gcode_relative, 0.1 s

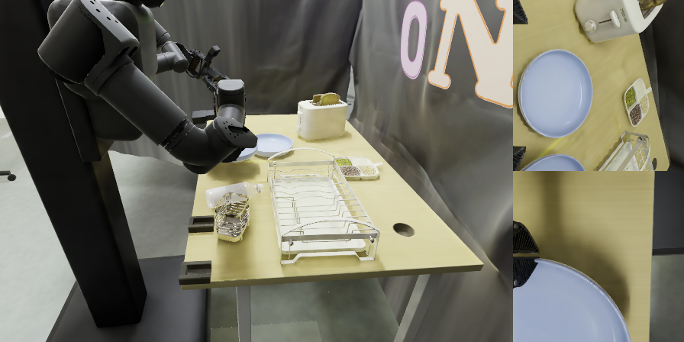R 261 173 99, 0 20 -98, 0 98 20, 5. L 271 542 223, 72 -40 -57, -48 -87 1, 108. Camera 269 -828 614, 7 86 -50, 100 -8 0

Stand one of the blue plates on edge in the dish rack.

T1 G91 G1 X-0.5 Y0.8 Z0.6 A0.2 B0.1 C-0.1 S0.0
